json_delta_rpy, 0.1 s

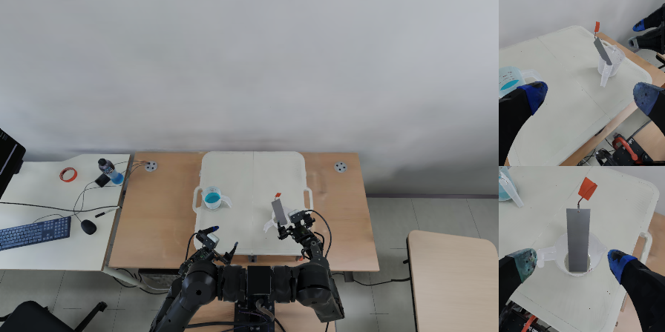R 304 -128 168, 76 39 -52, 46 -89 1, 76. L 205 115 230, 74 -60 -30, -61 -79 4, 93. Camera -112 6 1365, 48 2 -88, 2 -100 -1

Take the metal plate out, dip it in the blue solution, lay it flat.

{"right": {"position": {"x": 1.5, "y": 0.8, "z": 0.4}, "grip": 0.81}}
